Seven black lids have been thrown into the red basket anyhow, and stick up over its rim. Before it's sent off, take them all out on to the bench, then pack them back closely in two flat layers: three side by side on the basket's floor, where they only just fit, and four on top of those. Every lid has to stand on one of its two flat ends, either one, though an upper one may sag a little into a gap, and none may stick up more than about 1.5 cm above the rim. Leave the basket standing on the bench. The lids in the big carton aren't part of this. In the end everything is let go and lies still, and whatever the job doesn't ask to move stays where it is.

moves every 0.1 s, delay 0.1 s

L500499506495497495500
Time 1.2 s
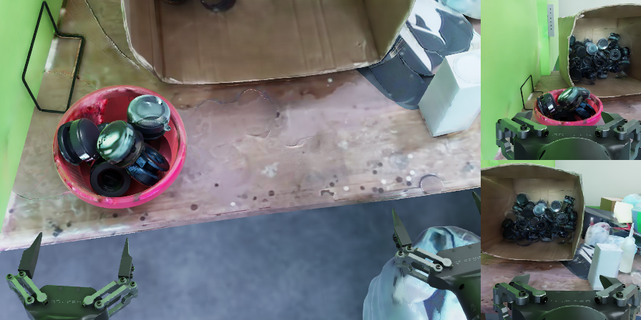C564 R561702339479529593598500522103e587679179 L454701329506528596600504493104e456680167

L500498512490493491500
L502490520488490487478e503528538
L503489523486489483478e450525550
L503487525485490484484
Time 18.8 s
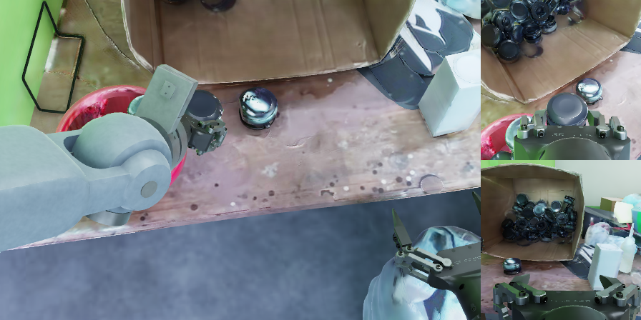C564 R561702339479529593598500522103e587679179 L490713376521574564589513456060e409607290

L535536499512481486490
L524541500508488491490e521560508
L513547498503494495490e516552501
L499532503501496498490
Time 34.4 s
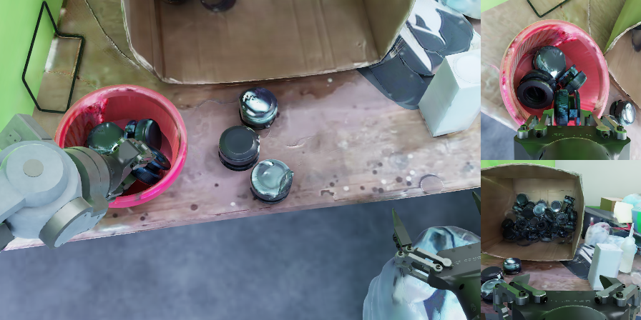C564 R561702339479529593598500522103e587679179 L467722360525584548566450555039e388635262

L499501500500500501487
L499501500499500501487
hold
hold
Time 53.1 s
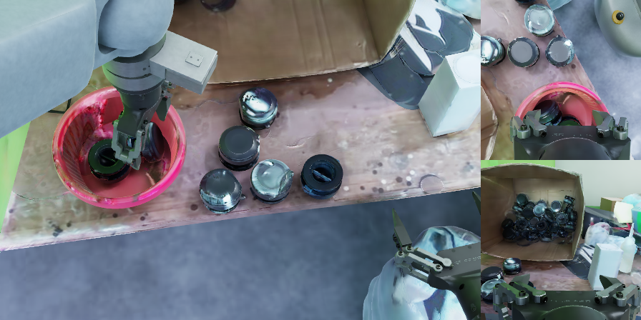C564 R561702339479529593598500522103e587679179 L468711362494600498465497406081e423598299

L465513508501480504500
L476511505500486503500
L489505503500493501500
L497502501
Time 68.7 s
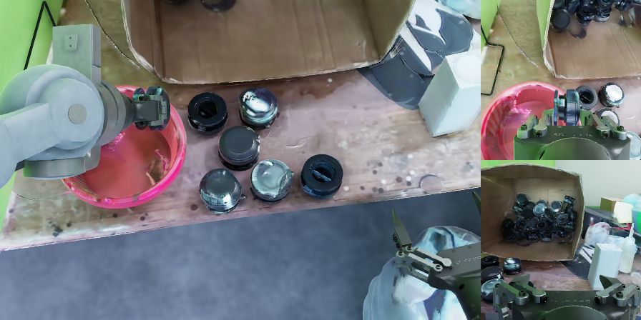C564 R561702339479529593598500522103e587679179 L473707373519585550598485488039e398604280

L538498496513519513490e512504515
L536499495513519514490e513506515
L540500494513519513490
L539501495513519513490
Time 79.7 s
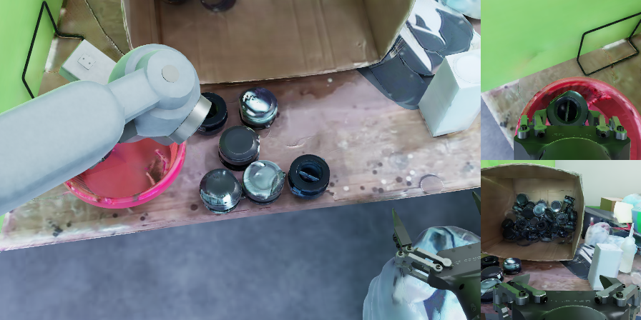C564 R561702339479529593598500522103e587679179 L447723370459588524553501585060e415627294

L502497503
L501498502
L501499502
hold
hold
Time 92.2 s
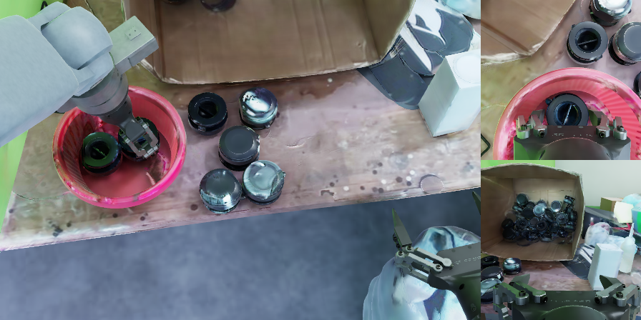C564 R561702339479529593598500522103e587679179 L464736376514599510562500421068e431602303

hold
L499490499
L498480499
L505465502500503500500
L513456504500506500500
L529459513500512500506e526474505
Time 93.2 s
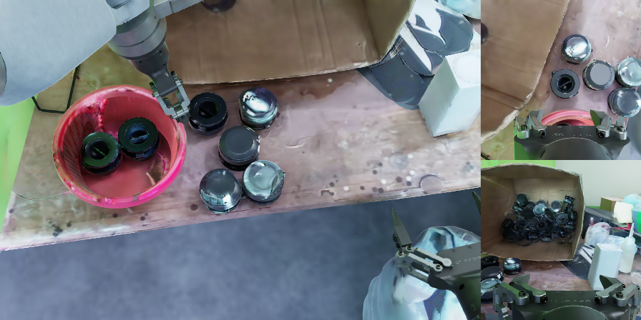C564 R561702339479529593598500522103e587679179 L481717382515599506539500408074e444592305

L517511511500506500500
L504505506e501513503
L501502502e497507501
L502501500
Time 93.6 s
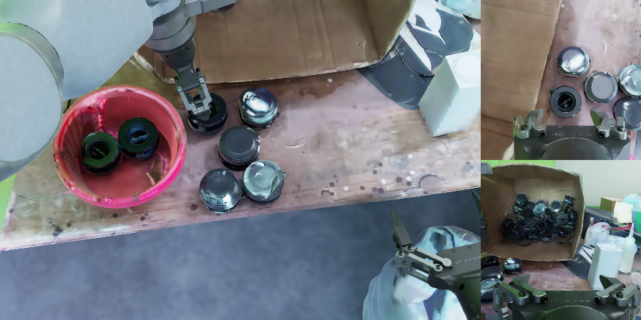C564 R561702339479529593598500522103e587679179 L487721385515599505531500405074e451599308

hold
L502501499
L502501498
L502501498
hold
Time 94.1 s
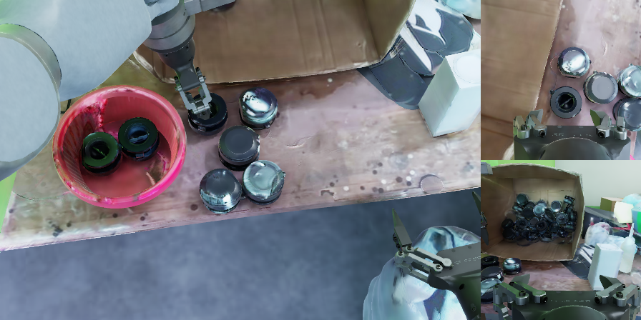C564 R561702339479529593598500522103e587679179 L487721386515599505531500405074e450600308

hold
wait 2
L502511501
L504522503
L505530503
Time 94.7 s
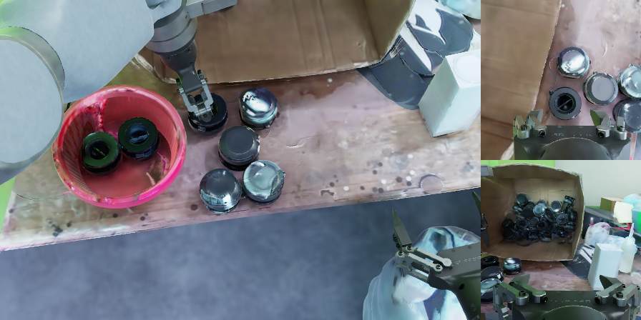C564 R561702339479529593598500522103e587679179 L488723385515599504531499405074e451602309

L503530504
L500523504e499525501
L499517504e497521500
L501507503
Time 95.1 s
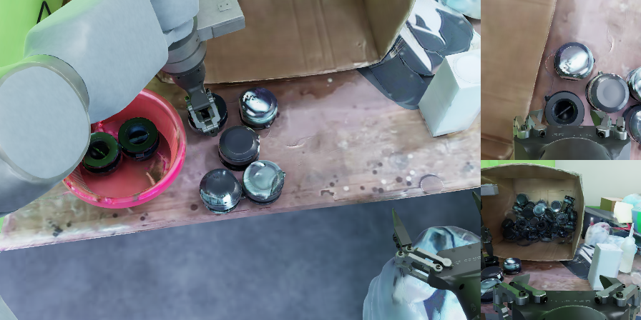C564 R561702339479529593598500522103e587679179 L489735386515599504530499405074e453612310

L499501502
L499498502501500501472
L499498502501500501472
L499498501500501500481
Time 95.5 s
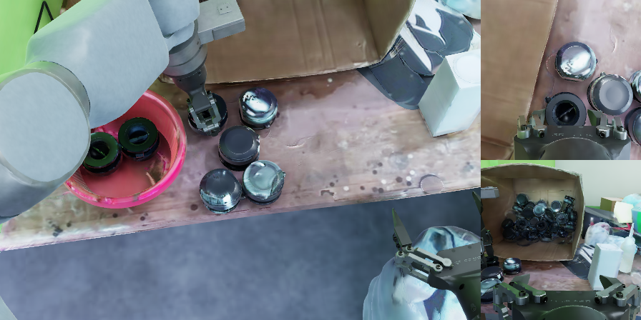C564 R561702339479529593598500522103e587679179 L490736386515599504531500405063e453614310

L499498502500500500487
L499499502501500500487
L500501500500500500487
hold
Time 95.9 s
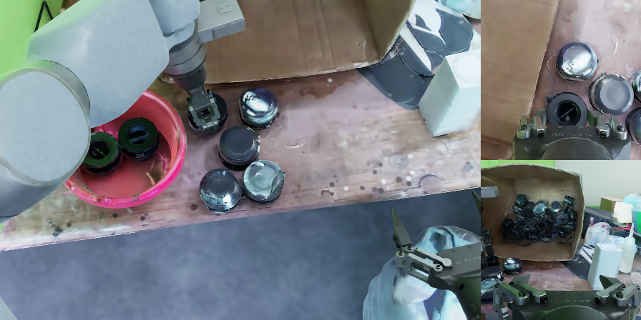C564 R561702339479529593598500522103e587679179 L489736386515599505531500405060e453614310

hold
hold
hold
L500486499
L500472499
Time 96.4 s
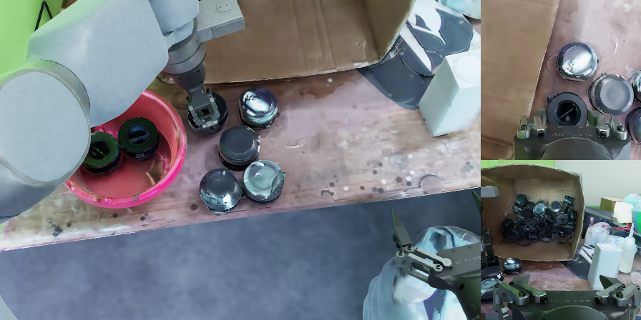C564 R561702339479529593598500522103e587679179 L490735386515599504531499405060e452613310

L497463502503488499490
L497464500504477497490
L499475493503474496490
L502483492503474495490
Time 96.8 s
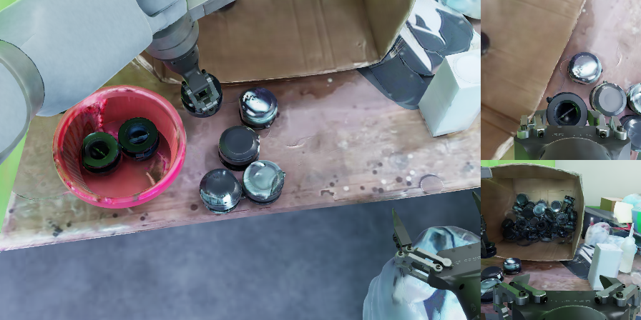C564 R561702339479529593598500522103e587679179 L488722388516598512552502415060e444602307

L501489491503474495490
L496489493504474497490e487479491
L495491493504473497490
L496492493503473497490
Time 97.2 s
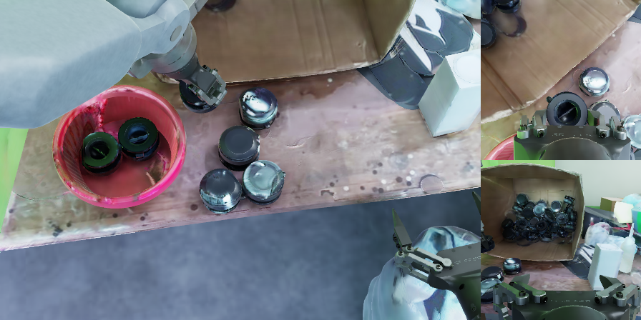C564 R561702339479529593598500522103e587679179 L487717386515596525582501443060e435595304

L498492492503474496490
L497491492503474496490e491492494
L492493488501473497490e489496494
L489493487501473498490
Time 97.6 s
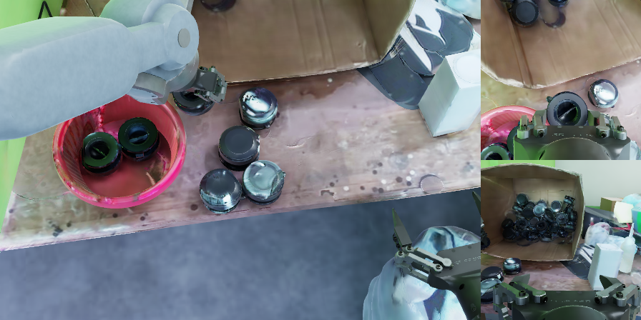C564 R561702339479529593598500522103e587679179 L485714384508594533598498481060e429593301

L486495482499472497490
L484496477497473497490e475519490
L474497470493474498490e461538484
L469503460489474497490
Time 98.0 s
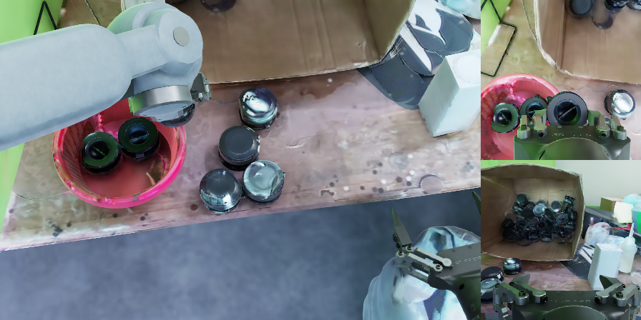C564 R561702339479529593598500522103e587679179 L476711376497595532597496523060e421598297

L467510458488476497490
L468515458488478497490e470554475
L481522474493488498490
L496524492498497499490
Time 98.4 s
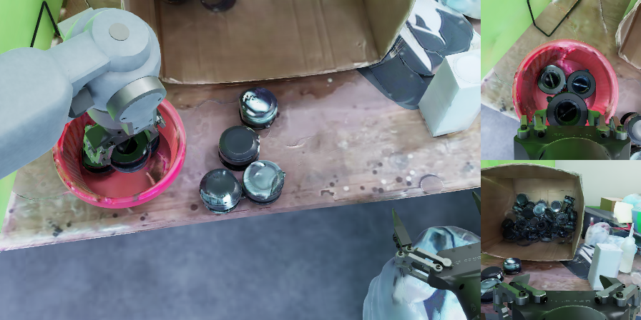C564 R561702339479529593598500522103e587679179 L462716361491599514585500553060e407617289

L502513500e501517499
L499505501e500512498
hold
L498499501
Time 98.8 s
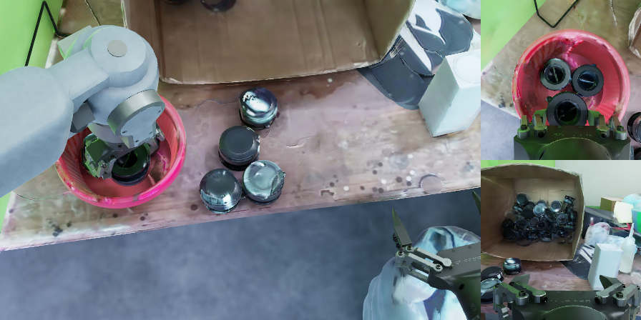C564 R561702339479529593598500522103e587679179 L462721360491599513584500554060e407623288

L498499501
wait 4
L499507500
L499515500
L500521500
L501520499e503523497
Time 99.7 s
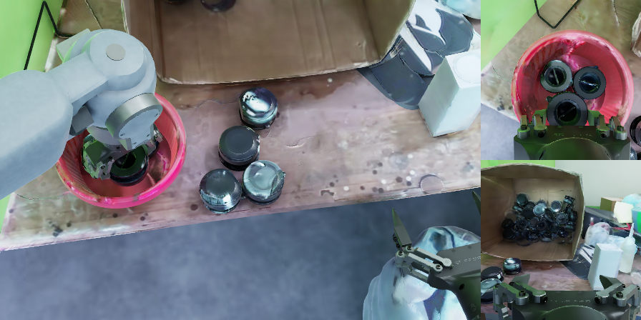C564 R561702339479529593598500522103e587679179 L461724361491599514584500554060e407625288

L501513499e501523496
L502511498
L500512499
L500514498
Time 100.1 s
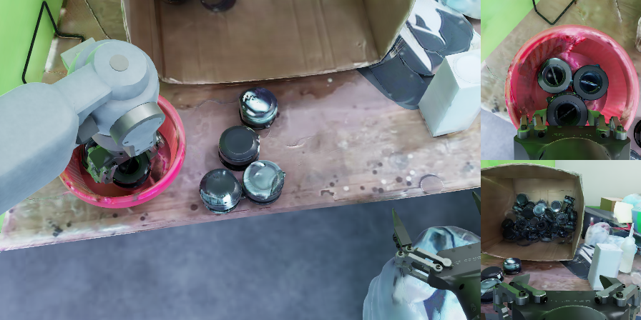C564 R561702339479529593598500522103e587679179 L461728361491599514584500554061e407631287

L500512498e502513497
L499512497e502514497
L502509499
L502507501
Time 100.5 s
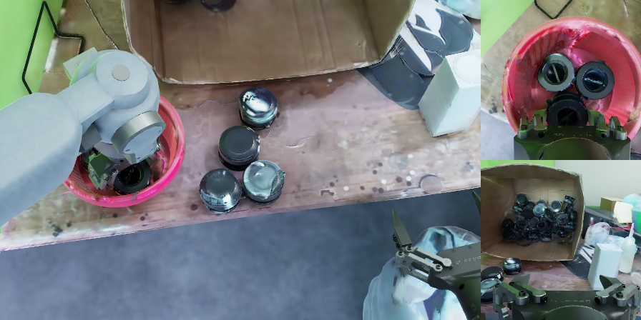C564 R561702339479529593598500522103e587679179 L461733361491599513584500554060e408635287

L502504501
L501502500
L501502500
L501502500
L501502499
L501502499
L501502499
L501502499
L501502499
L501502499
L501502499
L501501499
L501501499
L501502499
L501502499494500495490
L501501498488500491490
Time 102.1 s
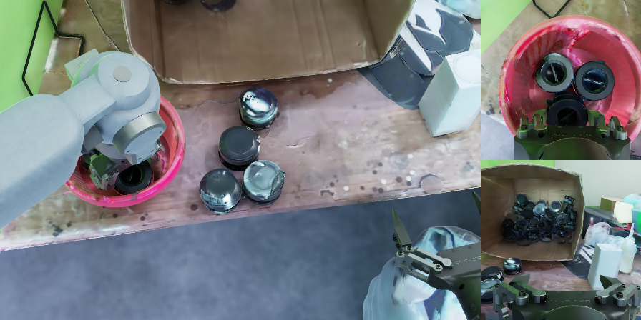C564 R561702339479529593598500522103e587679179 L461734361493599512584500554060e409636287

L499501499486499490490
L497500501486499491490e516516508
L495500503490499494490e515521504
L497501503494498496490
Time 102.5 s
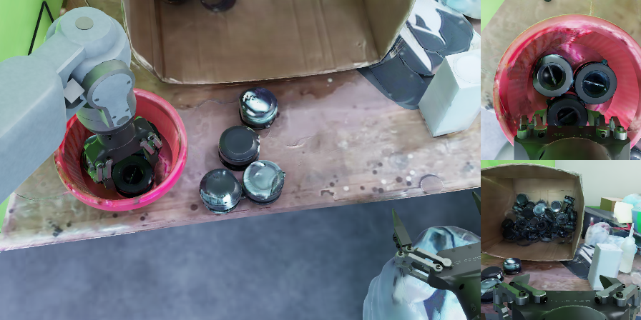C564 R561702339479529593598500522103e587679179 L462735360505600492585500553060e413639289

L497500502497499498490
L498499502
L498499500
L499499500
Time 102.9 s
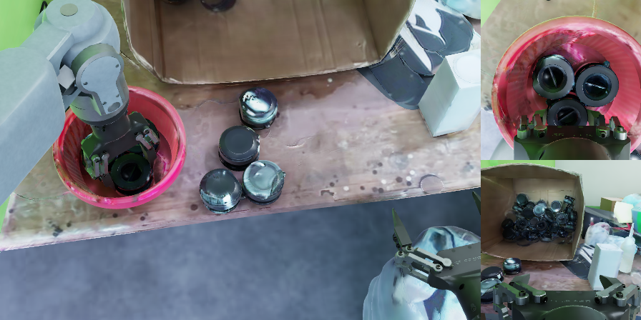C564 R561702339479529593598500522103e587679179 L462735361508599488584499554060e416643290

L499499500
hold
hold
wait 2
L500499500500499500514
